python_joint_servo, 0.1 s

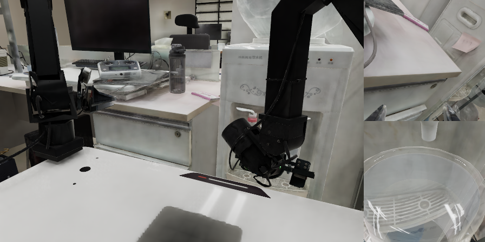R joints 60 131 37 35 58 54, 283 -102 -78, 86 -19 -47, -21 -98 2, 75. L joints 53 130 61 -60 81 101, 294 418 30, 73 -67 -14, -53 -68 51, 51. Camera -304 -110 230, 86 40 -33, 42 -91 0
right.servo_j([1.044, 2.286, 0.650, 0.612, 1.019, 0.934])
right.gripper.move(0.075)
left.servo_j([0.934, 2.261, 1.061, -1.050, 1.412, 1.765])
left.gripper.move(0.051)

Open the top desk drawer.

right.gripper.move(0.034)
left.servo_j([0.974, 2.308, 1.071, -0.876, 1.410, 1.410])
left.gripper.move(0.050)
